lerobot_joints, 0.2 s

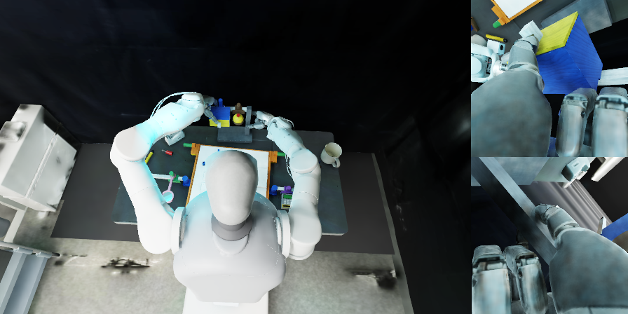R joints 85 -17 -21 32 -46 0 18, 659 -69 129, 7 71 -70, -100 10 0, 23, tips -45 -80 198, -43 -113 198, -24 -78 97, -3 -79 92, 16 -86 81. L joints 120 -30 -33 74 -49 16 -19, 595 105 273, -5 -23 -97, 99 12 -8, 81, tips -56 55 197, -57 152 196, -24 80 99, -4 81 93, 14 86 82. Camera -173 -13 1281, 47 1 -88, 2 -100 1
{"right_j1.pos": 84.9, "right_j2.pos": -16.9, "right_j3.pos": -21.3, "right_j4.pos": 32.1, "right_j5.pos": -46.2, "right_j6.pos": 0.2, "right_j7.pos": 17.8, "right_grip.pos": 25, "right_thumb_x.pos": -45.2, "right_thumb_y.pos": -80.5, "right_thumb_z.pos": 197.8, "right_index_x.pos": -43.0, "right_index_y.pos": -112.6, "right_index_z.pos": 198.3, "right_middle_x.pos": -24.4, "right_middle_y.pos": -78.2, "right_middle_z.pos": 97.3, "right_ring_x.pos": -3.2, "right_ring_y.pos": -79.0, "right_ring_z.pos": 91.8, "right_little_x.pos": 15.8, "right_little_y.pos": -85.6, "right_little_z.pos": 81.4, "left_j1.pos": 120.3, "left_j2.pos": -30.0, "left_j3.pos": -33.3, "left_j4.pos": 74.3, "left_j5.pos": -48.6, "left_j6.pos": 15.8, "left_j7.pos": -18.6, "left_grip.pos": 84, "left_thumb_x.pos": -56.4, "left_thumb_y.pos": 54.9, "left_thumb_z.pos": 196.6, "left_index_x.pos": -57.2, "left_index_y.pos": 151.5, "left_index_z.pos": 196.3, "left_middle_x.pos": -23.9, "left_middle_y.pos": 80.0, "left_middle_z.pos": 98.7, "left_ring_x.pos": -4.3, "left_ring_y.pos": 80.9, "left_ring_z.pos": 92.9, "left_little_x.pos": 14.5, "left_little_y.pos": 86.0, "left_little_z.pos": 82.5}

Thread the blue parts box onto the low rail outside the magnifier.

{"right_j1.pos": 84.9, "right_j2.pos": -16.9, "right_j3.pos": -21.3, "right_j4.pos": 32.1, "right_j5.pos": -46.2, "right_j6.pos": 0.2, "right_j7.pos": 17.8, "right_grip.pos": 13, "right_thumb_x.pos": -45.3, "right_thumb_y.pos": -80.4, "right_thumb_z.pos": 197.9, "right_index_x.pos": -43.1, "right_index_y.pos": -112.8, "right_index_z.pos": 198.4, "right_middle_x.pos": -24.4, "right_middle_y.pos": -78.2, "right_middle_z.pos": 97.3, "right_ring_x.pos": -3.2, "right_ring_y.pos": -79.0, "right_ring_z.pos": 91.8, "right_little_x.pos": 15.8, "right_little_y.pos": -85.6, "right_little_z.pos": 81.4, "left_j1.pos": 120.8, "left_j2.pos": -32.2, "left_j3.pos": -34.0, "left_j4.pos": 74.3, "left_j5.pos": -49.6, "left_j6.pos": 16.8, "left_j7.pos": -16.6, "left_grip.pos": 67, "left_thumb_x.pos": -56.5, "left_thumb_y.pos": 54.6, "left_thumb_z.pos": 196.5, "left_index_x.pos": -57.2, "left_index_y.pos": 151.6, "left_index_z.pos": 196.3, "left_middle_x.pos": -23.9, "left_middle_y.pos": 80.0, "left_middle_z.pos": 98.7, "left_ring_x.pos": -4.3, "left_ring_y.pos": 80.9, "left_ring_z.pos": 92.9, "left_little_x.pos": 14.5, "left_little_y.pos": 86.0, "left_little_z.pos": 82.5}
